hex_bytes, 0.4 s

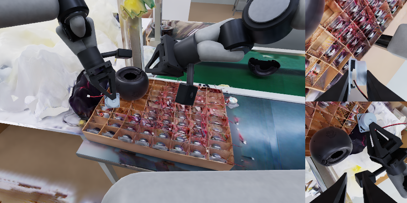R -5 222 329, -73 61 32, -68 -58 -45, 21. L -124 302 319, 38 84 -38, 47 -53 -71, 22. Base. Camera 459, -1 72 70, 100 1 0

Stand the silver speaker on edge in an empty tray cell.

804803801800800800C1174D6638149518D4B57E43800800800
